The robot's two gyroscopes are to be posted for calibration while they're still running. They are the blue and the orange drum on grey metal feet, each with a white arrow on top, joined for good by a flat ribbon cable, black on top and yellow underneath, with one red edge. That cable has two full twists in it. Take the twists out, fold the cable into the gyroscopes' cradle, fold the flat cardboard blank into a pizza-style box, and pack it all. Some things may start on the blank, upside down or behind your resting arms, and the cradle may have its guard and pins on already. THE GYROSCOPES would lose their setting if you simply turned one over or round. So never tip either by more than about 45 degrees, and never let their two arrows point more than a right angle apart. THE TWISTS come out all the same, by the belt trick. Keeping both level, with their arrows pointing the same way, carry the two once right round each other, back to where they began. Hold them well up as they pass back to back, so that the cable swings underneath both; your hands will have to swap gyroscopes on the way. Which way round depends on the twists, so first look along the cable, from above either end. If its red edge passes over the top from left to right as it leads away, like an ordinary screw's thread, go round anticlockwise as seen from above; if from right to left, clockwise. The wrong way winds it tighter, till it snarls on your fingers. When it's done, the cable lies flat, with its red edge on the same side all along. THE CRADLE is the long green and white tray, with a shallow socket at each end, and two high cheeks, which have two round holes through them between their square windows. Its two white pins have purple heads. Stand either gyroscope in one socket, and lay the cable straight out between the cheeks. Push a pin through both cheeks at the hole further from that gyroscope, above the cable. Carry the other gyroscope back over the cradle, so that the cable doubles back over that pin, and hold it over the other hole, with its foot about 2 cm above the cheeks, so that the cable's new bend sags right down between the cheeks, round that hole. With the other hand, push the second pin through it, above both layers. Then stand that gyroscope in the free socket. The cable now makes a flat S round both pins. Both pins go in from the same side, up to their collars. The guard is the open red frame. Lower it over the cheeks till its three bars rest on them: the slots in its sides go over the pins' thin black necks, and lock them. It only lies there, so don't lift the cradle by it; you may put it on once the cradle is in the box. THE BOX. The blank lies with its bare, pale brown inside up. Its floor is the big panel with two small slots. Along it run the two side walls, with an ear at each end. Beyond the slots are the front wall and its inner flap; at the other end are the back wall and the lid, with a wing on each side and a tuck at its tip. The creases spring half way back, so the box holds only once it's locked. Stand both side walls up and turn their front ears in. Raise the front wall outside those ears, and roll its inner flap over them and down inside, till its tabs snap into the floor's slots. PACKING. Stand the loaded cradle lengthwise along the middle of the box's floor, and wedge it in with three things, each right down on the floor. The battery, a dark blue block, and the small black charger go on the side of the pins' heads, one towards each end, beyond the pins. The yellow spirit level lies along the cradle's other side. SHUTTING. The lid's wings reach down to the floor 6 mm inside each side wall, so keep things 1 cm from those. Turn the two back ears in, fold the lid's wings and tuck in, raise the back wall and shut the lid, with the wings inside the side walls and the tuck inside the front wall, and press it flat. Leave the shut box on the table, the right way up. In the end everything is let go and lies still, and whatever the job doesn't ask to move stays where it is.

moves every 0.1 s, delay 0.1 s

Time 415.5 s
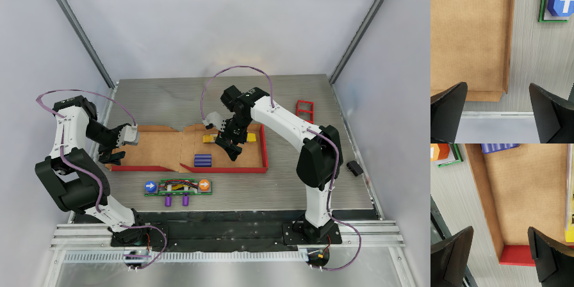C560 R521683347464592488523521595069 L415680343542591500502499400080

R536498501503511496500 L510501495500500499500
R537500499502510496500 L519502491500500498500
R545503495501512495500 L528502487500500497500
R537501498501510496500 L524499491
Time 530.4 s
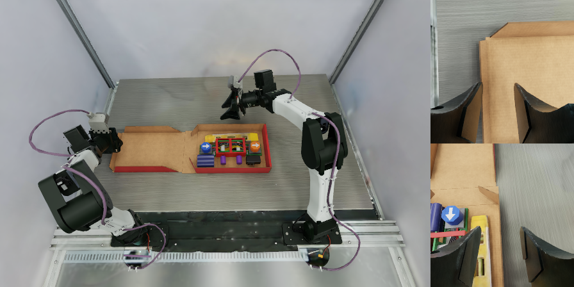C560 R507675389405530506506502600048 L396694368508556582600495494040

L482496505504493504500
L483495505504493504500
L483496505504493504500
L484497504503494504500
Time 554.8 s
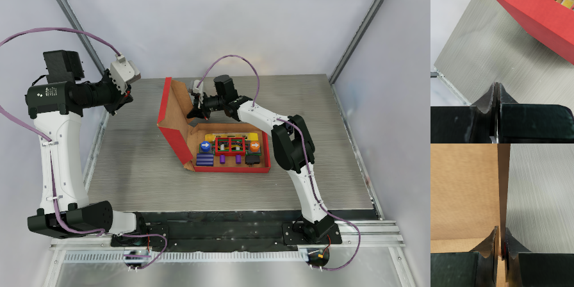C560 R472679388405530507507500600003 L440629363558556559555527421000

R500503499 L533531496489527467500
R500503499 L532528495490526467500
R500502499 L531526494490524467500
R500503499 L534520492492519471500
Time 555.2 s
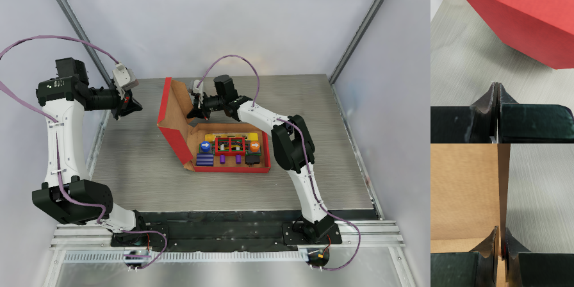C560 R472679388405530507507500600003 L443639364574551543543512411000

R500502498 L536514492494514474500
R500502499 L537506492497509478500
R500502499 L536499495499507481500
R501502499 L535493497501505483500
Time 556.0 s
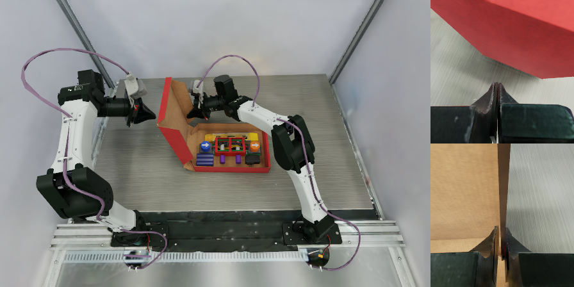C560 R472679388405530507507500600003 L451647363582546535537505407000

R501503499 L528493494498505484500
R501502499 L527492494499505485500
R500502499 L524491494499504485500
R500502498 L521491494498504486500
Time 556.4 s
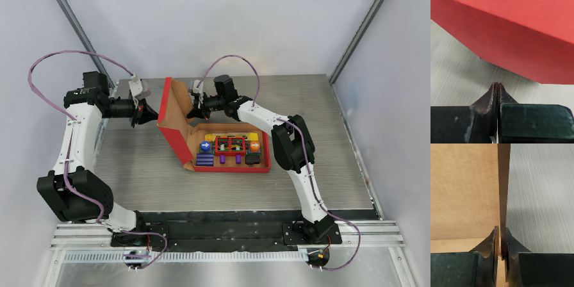C560 R472679388405530507507500600003 L454648363583544535537504407000

R500503498 L518490494498504486500
R500503499 L517491493498505487500
R500503499 L517492492498505487500
R501503499 L517492492497505487500
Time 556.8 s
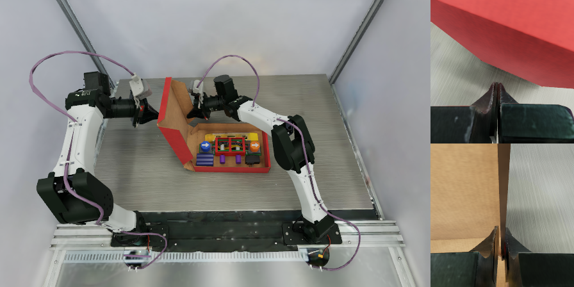C560 R472679388405530507507500600003 L454647364583544536538505407000

R500502499 L517492492497505487500
R500502499 L517492491497505487500
R500502499 L517492491497506487500
R500503499 L517492491498506487500
R500502499 L517492491498506487500
R500502499 L517492491497506487500
R500502499 L517492491498506487500
R500502499 L517492491497506487500
R500503499 L517492491497506487500
R500502499 L517492491497506487500
R500502499 L517492491497505487500
R500502499 L517492491497505487500
R500502499 L516492492498505487500
R500502498 L516492492498505487500
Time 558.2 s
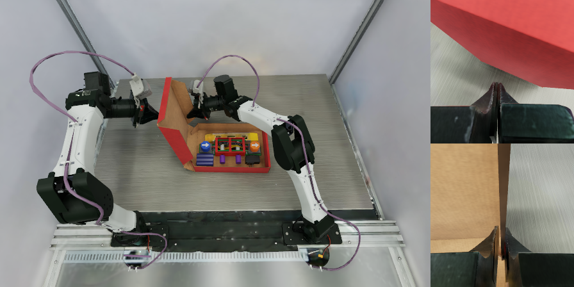C560 R472679388405530507507500600003 L455648364583544536538503408000

R500502498 L516491492499506488500
R500502499 L516490492499506488500
R500502499 L515490493499506488500
R500502499 L515490493499505488500
R500502499 L516490492499505488500
R500502499 L515490493499506488500
R500502499 L515490493499506488500
R500502499 L515490493499506488500
R500502499 L518490493499505488500
R500502499 L521489492499505488500
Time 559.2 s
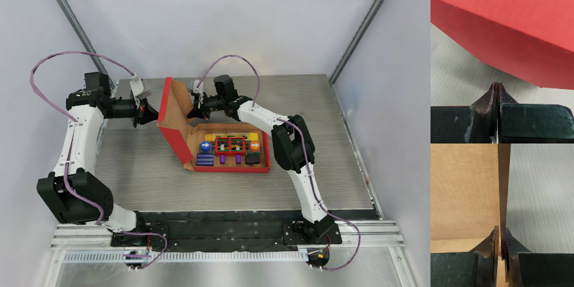C560 R472679388405530507507500600003 L455648364583543535538503407000

R500502498 L522490493499505489500
R500502499 L518490494499505489500
R500502499 L514489495500504490500
R500502499 L512490495500504490500
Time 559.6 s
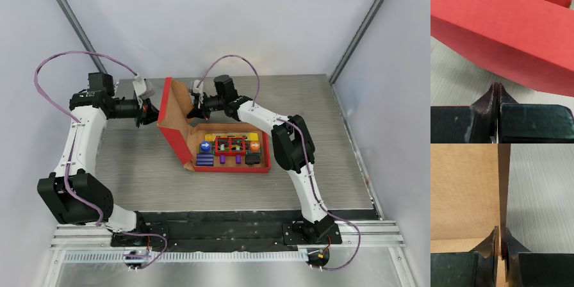C560 R472679388405530507507500600003 L458648363584542534537501407000

R500502499 L512490495500504490500
R500502499 L512491494500504490500
R500502499 L511491494500504491500
R500502499 L512491494500504491500
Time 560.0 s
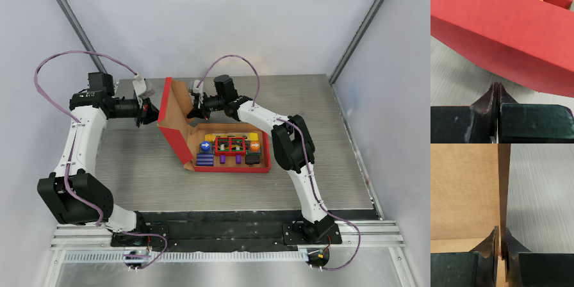C560 R472679388405530507507500600003 L458648364584542534537501407000

R500502498 L512490494500504491500
R500502498 L512490494500504491500
R500502499 L511491494500504491500
R500502499 L511491494500504491500
R500503499 L511491494500504491500
R500502499 L511491494500504491500
R500502499 L511490494500504491500
R500502499 L511491494500504491500
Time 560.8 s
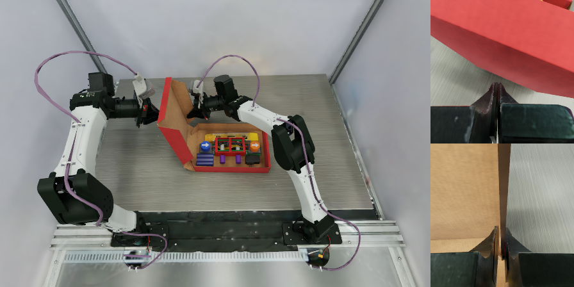C560 R472679388405530507507500600003 L458647363585541534537501407000

R500502498 L510491494500504491500
R500503499 L510492494500504492500
R500502499 L510492494500504492500
R500503499 L509492494500504492500
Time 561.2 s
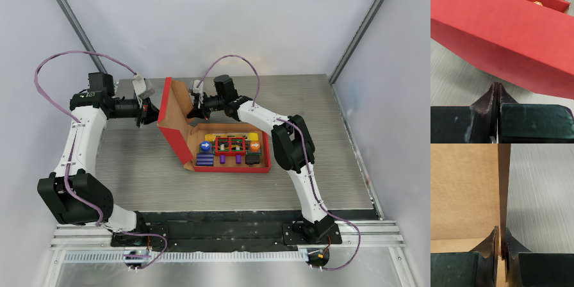C560 R472679388405530507507500600003 L458647363585540534537500407000

R500502498 L509492495500503493500
R500502499 L509493495500503493500
R500502499 L509493495500503493500
R500502499 L509493495501504493500
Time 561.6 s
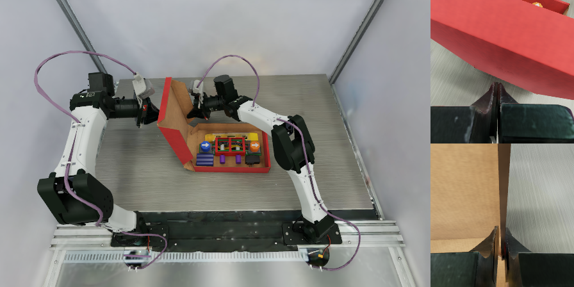C560 R472679388405530507507500600003 L458647363585540534537500407000

R500502498 L509493495500504493500
R500502499 L509493495500504493500
R500502499 L509493495500504493500
R500502499 L509493495500504493500
R500502499 L509493495500504493500
R500502499 L508494495500503494500
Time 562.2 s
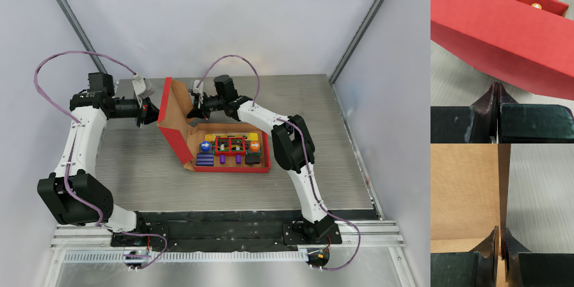C560 R472679388405530507507500600003 L459646363586539533536500407000

R500502498 L506495496500502495500
R500502498 L504497497500501496500
R500503499 L502497498
R500503499 L502497499
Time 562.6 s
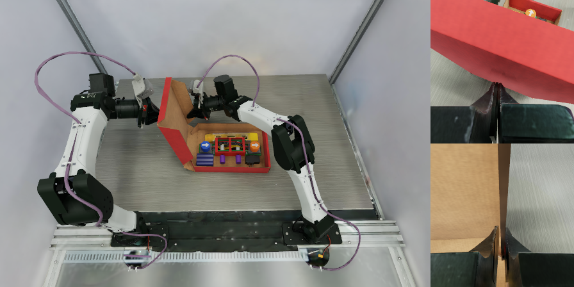C560 R472679388405530507507500600003 L460646362588536531534498406000

R500502499 L501497499
R500502499 L501497500
R500502498 L501498499
R500502499500499500527 L502498499
R500503499500499500527 L504497499
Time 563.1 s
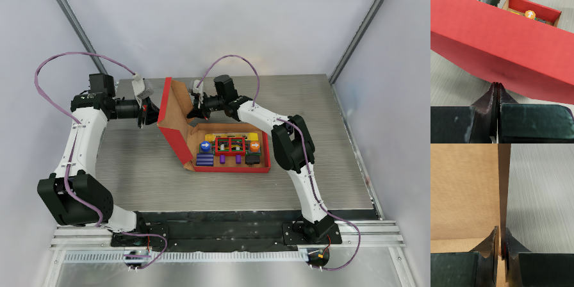C560 R472679388405531507507500600006 L460646362588535531534498406000

R500501499500500500522 L505497499
R497494502 L506497499
R510488504502500504500 L504497500
R525483506503501505500 L502498500
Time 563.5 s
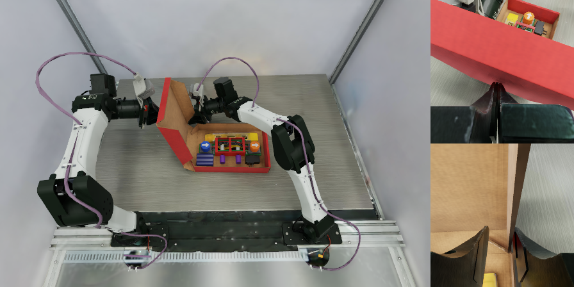C560 R474683386406535505506503600028 L462645362588535531534498406000

R523481506503501505500
R529471510505501507500
R530465509507499508500
R535468502502500510500
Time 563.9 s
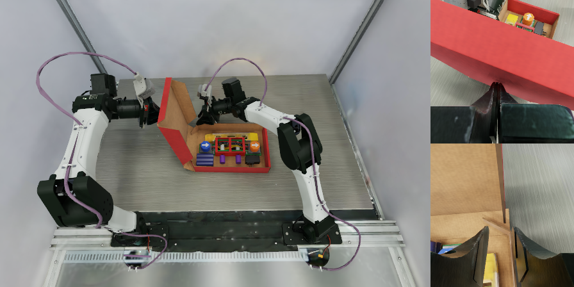C560 R486683386407537508510505599028 L462645362588535531534498406000

R537469501499502511500
R537470499493505513500 L508498500500499502500
R533470499488508515500 L516497500499499503500
R531469497485509517493 L522497501498498505500
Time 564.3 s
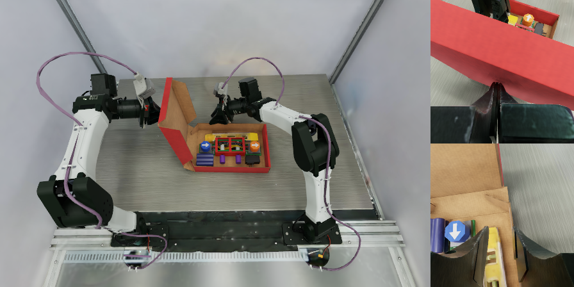C560 R499682385407535511516513598028 L465644361589534530533498406000

R530468497483510518493 L521499503498495507500
R531467497482511518492 L518502506497492509500
R531466498482512518500 L516504508497491509500
R532467498482512518495 L515504510497490510500
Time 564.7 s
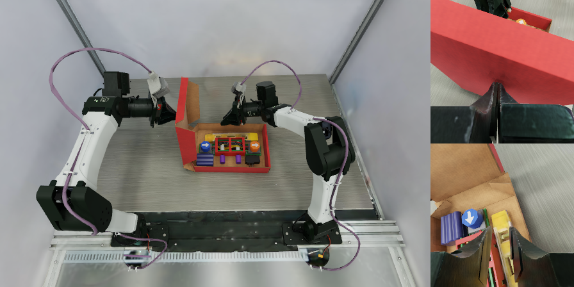C560 R512680381406528519529539587019 L475643359587539529532497405000

R532467497483511518500 L515505511497490510500
R533469496483511518495 L515504511498489510500
R534471495482511517500 L515502513499489510500
R534473494482511517495 L514500515500489510500
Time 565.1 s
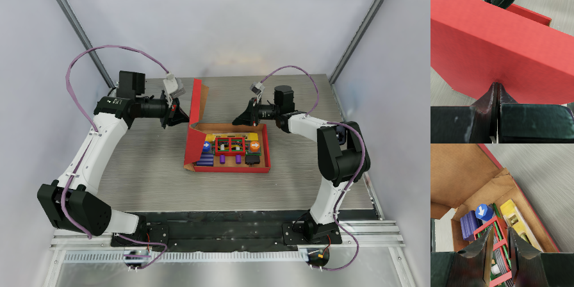C560 R523678379407523527536558574014 L482645358584546529535495406000

R535474493482511516500 L514499516500489510500
R536476491483511516500 L515499518501489510500
R536478490483510516500 L516502519500489510500
R537480488483510515500 L516506520499489510500
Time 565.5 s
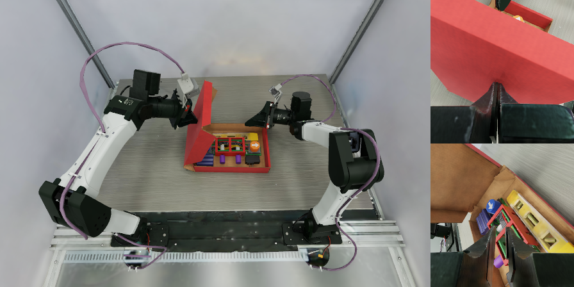C560 R536676375409520537538576553011 L489645357579553530538495408000

R537482488482510515500 L516505520500489510500
R538484486482510515500 L516506519500489510500
R539486485482510515500 L516506518500489510500
R539488484482510514500 L515507518500489510500
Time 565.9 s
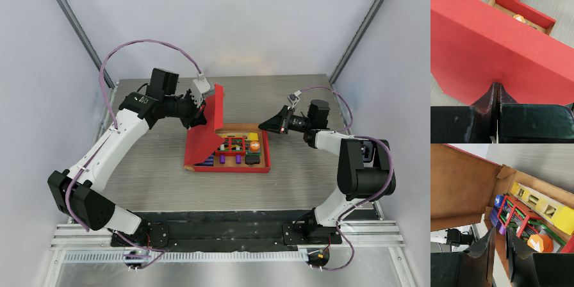C560 R549676370413520546535589529011 L496648358574559532542496409000

R539488484482510514500 L515508517499489510500
R525488489487505511500 L507506516500490508500
R522491489487504511495 L506507515500490508500
R520493489487503510495 L504506515500491508500
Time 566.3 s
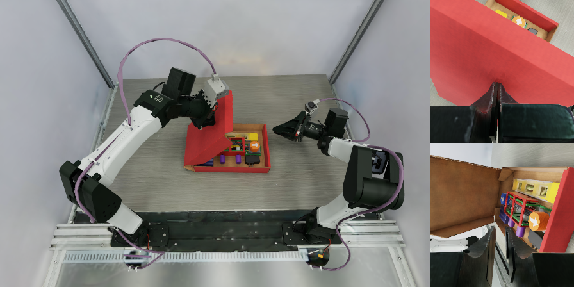C560 R560675366417520553530595511008 L502650358569564533546496411000

R522494488487504510500 L506505515500491507500
R518493492491503508500 L504505514501493506500
R513493492492502508500 L499504513501493505500
R510494493493501508500 L496501514502494504500
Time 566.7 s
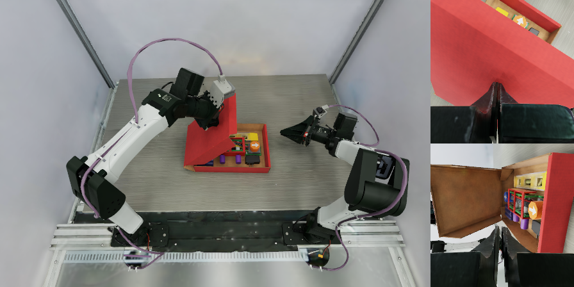C560 R565675363420522555525597497002 L504652359566567534549496413000

R512494494494501507500 L496500514502495504500
R512493495496501506500 L497499513503495504500
R509493496497500506500 L497499513503496504500
R509491497499500505500 L497499513503496504500
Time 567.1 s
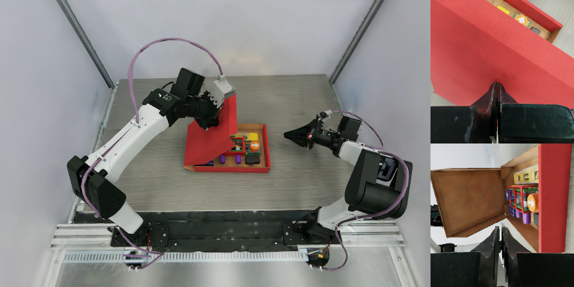C560 R569676361421524556520597487002 L504652359566567534550496413000

R509491498500500505500 L497499513503496503500
R510490499500500504500 L497499513503496503500
R507489501502499504500 L497499513503496503500
R505489502503498503500 L497499513503496503500
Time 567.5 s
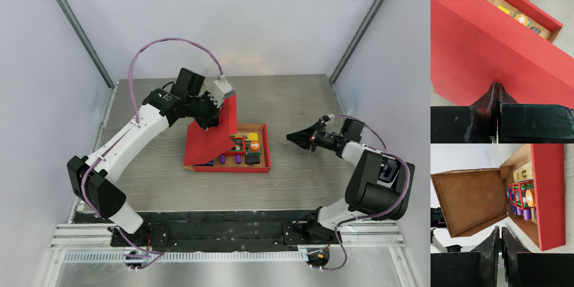C560 R571677359422526557518596480002 L504652359566567534550496413000

R503487505506498502500 L497499513503496503500
R503486506506498502500 L497499513503496503500
R504485507507498502500 L497499513503496503500
R504485507507498502500 L497500512503496503500
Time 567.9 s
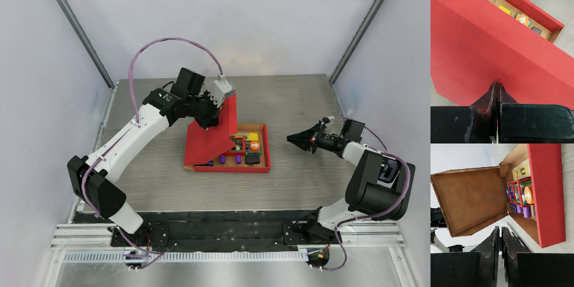C560 R571677358422526556517596479002 L504652360565568535551497414000

R504486507507498502500 L498500509502497502500
R504486507507498502500 L498500505
R504485507507498502500 L499499503
R504486507507498502500 L499498502
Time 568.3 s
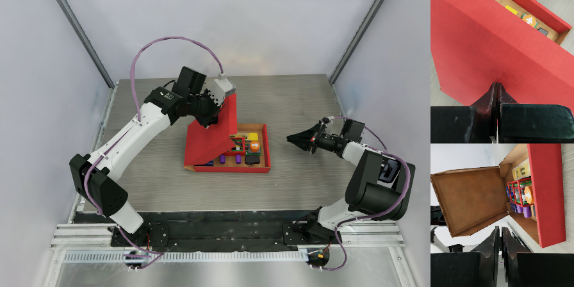C560 R571677358422526556517596479002 L504652362563568537552499415000

R504486507507498502500 L500498502
R504486507507498502500 L500498502
R504486507507498502500 L500498502
R504485507507498502500 L500498502
R504486507507498502500 L500498502
R504486507507498502500 L500499502
R504485508507498502500
R504486507507498502500
R504486507507498502500
R504485508507498502500
R504486508507498502500
R504486508507498502500
R504486508507498502500
R504485508507498502500
R504486508507498502500
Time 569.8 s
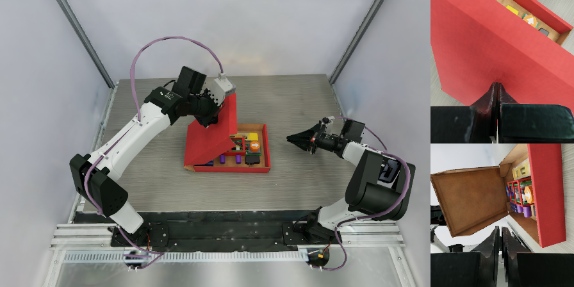C560 R571677358421526556517596480002 L503652362562568538553499415000

R504487507507499501500
R503489507506499501500
R503490507506499501500
R503490506505499501500
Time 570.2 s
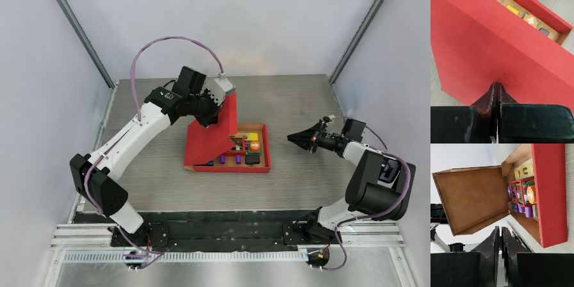C560 R571676358421525556517597481002 L503652362562568538553499415000

R503490506505499501500
R503490506505499501500
R503490506505499501500 L503499501500500501500
R503490506505499501500 L506500501499499501500
R503490506505499501500 L508501500
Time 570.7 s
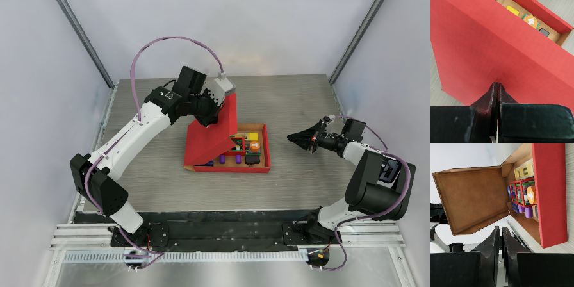C560 R571676358421525556517597481002 L504651363562568539553500415000

R503490506505499501500 L509505496497499503500
R503491506504499501500 L510506494497499503500
R502494505503500501500 L507504495497500503500
R501498503 L505506494497499503500
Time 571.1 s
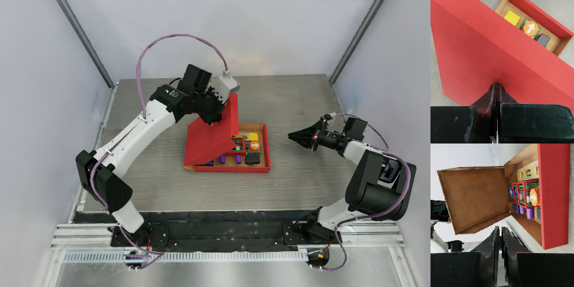C560 R572674360420522557517598486002 L507652364561569539554500416000

L505506494497499504500
L507507493497499504500
R500503499 L509507493496500504500
R500503499 L508508493496499504500
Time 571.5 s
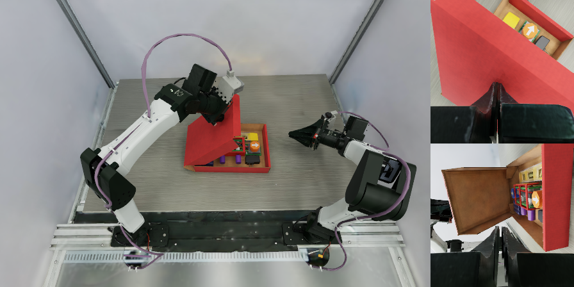C560 R572673360421521557517598488002 L510652364560570540555501416000

R500503499 L504507493496499503500
R500503499 L503507493496499503500
R500503499 L504507492497500503500
R500503499 L506508493497500503500
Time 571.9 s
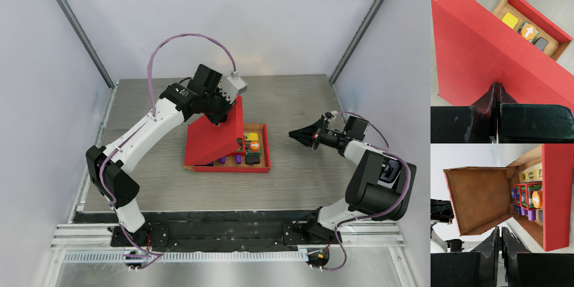C560 R572673360421521557517598488002 L511653364558571540556500417000

R499503499 L508509492497500503500
R499503499 L508509493497500503500
R499504499 L506507494497500503500
R499504499 L505507494497500503500
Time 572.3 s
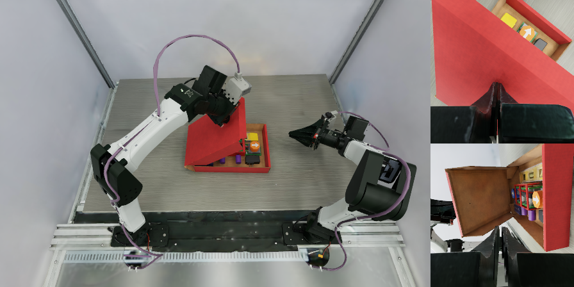C560 R572673360421521557517598487002 L514654364557572539556500417000

R499504499 L506507494497500503500
R499504499 L507508493497500503500
R499504498 L508509493497500503500
R499504498 L508510492497500503500
